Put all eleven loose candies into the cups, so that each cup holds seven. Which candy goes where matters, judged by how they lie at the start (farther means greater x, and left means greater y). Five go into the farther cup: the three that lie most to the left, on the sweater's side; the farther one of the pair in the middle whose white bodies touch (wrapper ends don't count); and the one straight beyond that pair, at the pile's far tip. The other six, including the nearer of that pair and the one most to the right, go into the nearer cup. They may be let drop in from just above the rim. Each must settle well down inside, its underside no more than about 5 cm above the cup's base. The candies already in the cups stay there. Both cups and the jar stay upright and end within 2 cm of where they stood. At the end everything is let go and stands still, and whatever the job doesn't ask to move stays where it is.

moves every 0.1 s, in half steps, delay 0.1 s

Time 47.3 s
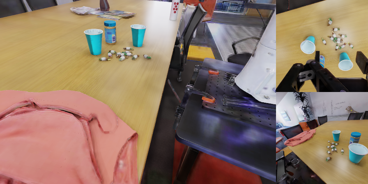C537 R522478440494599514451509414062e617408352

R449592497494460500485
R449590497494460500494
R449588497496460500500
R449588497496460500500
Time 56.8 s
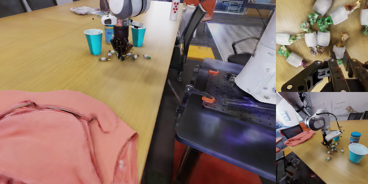C537 R478593442500600500580500440018e541443394

R506496496
R506498496
R501466498
R494436500500502500490
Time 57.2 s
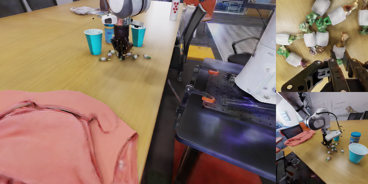C537 R478592442501600500580499440018e542442394

R483402504497512503490
R475380507496520505490
R464374514493528506490
R455378516493532508490
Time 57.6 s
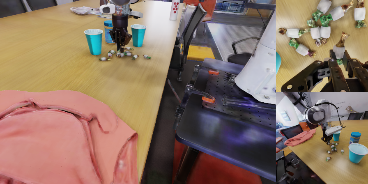C537 R476580443499600499578499437018e546436392

R445398519493532508490
R438416520493530506490
R430438524493528506490
R422450527493528506490
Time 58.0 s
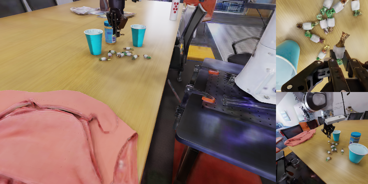C537 R470562445496600496569500428018e551430390

R415464531493528506490
R408474536495528507490
R400490540495526507490
R395506542495526507490
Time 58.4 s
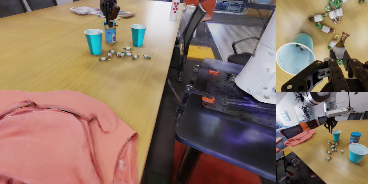C537 R462553449492600494561500421018e550431391

R395522542493526506490
R403532539493524506490
R413536534496520505490
R431534526496516505490
